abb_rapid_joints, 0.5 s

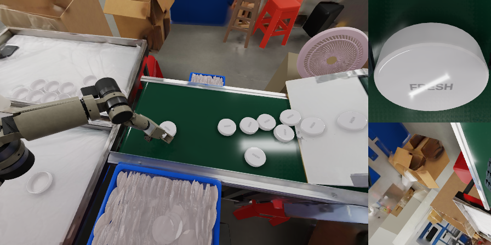R joints 73 -3 106 112 62 -6 -28, 572 -568 263, 79 32 -53, -61 54 -58, 75. L joints -19 95 14 -50 97 -53 -20, 611 90 3, 29 -23 -93, 63 78 0, 73. Base. Head 0 60. Camera 302 -1 637, 50 0 -87, 0 -100 0
T_ROB_R: MoveAbsJ [73.2,-2.6,106.4,112.0,62.0,-6.1,-28.0], vmax, fine, tool0;
T_ROB_R: g_MoveTo 75.5;
T_ROB_L: MoveAbsJ [-18.8,94.5,14.5,-50.2,96.8,-52.7,-20.3], vmax, fine, tool0;
T_ROB_L: g_MoveTo 73.4;
Set_base [0.0,0.0,0.0];
Set_head [0.0,60.2];

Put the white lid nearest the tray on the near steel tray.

T_ROB_L: MoveAbsJ [-23.0,91.0,12.0,-57.4,96.3,-56.8,-21.5], vmax, fine, tool0;
T_ROB_L: g_MoveTo 56.4;
Set_base [0.0,-0.2,-0.1];
